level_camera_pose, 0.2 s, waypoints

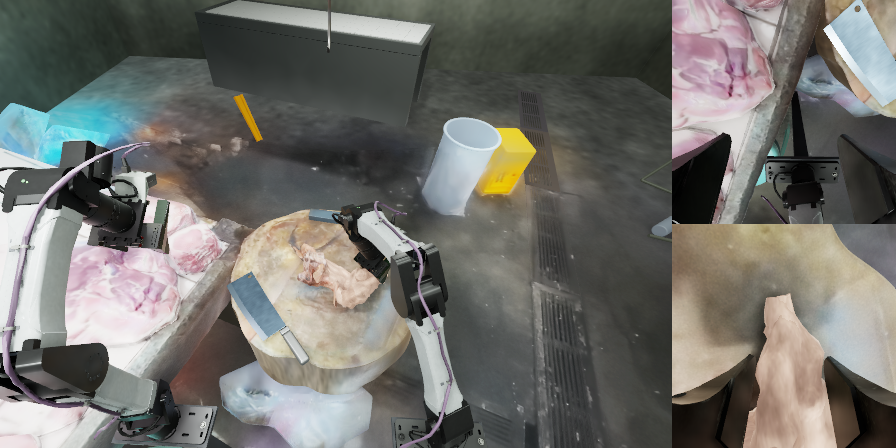R 143 782 528, 49 87 9, 58 -24 -78, 56. L -400 521 415, 1 88 47, 100 1 -5, 87. Camera 825, 2 73 69, 100 -2 0
R536695382549587509558476422056 L400630354501588547600501495087

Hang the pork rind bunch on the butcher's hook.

R535698379548587505559471425014
